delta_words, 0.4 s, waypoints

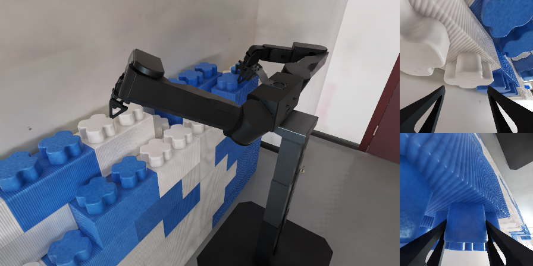R 211 575 1370, -48 88 -4, 18 5 -98, 55. L -331 495 875, -53 84 -8, 16 1 -99, 72. Camera 1640, 0 56 83, 100 0 0

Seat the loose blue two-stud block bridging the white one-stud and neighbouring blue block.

R right 8 down 10 away 8 tipnear 2 cw 1 tipleft 1 close 15 L right 0 open 1
